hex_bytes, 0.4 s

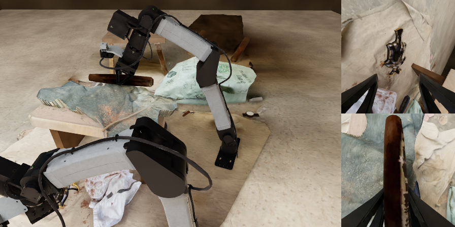R -180 384 781, -47 88 5, 4 -3 100, 36. L -370 555 415, -45 74 49, -50 -67 55, 71. Camera 704, 0 56 83, 100 1 0

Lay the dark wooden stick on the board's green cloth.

7F8800800800800800E9C8008008008008007F8452
